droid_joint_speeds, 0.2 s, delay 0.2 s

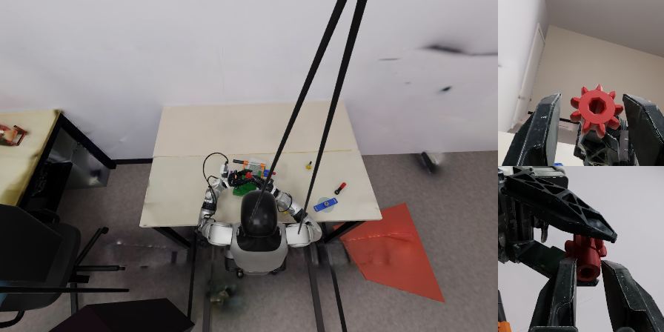R joints -21 -33 29 -25 -38 -21 -8, 253 26 247, 42 80 43, -2 -47 88, 17. L joints -26 31 -2 -8 -69 24 -64, 259 38 258, 4 -86 51, -97 9 23, 42. Camera -179 24 1119, 49 2 -87, 1 -100 -1

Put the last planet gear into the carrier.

[0.00, 0.00, 0.00, 0.00, 0.00, 0.00, 0.00, 1.00, 0.07, 0.07, 0.05, 0.12, 0.02, -0.04, -0.19, 0.48]
